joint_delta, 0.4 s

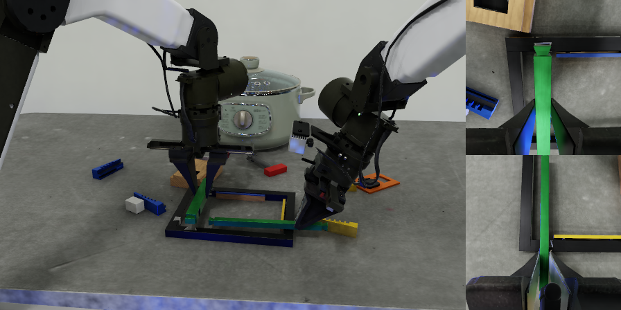R joints 28 96 54 -33 -24 -56, 262 -87 28, 0 48 -88, 100 -5 -3, 10. L joints -35 119 92 -62 -1 -32, 328 73 38, 0 0 -100, -5 -100 0, 16. Camera -338 -46 368, 93 9 -37, 10 -99 0

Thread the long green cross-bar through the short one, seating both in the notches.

R506497504513498507490 L500500500500500500485
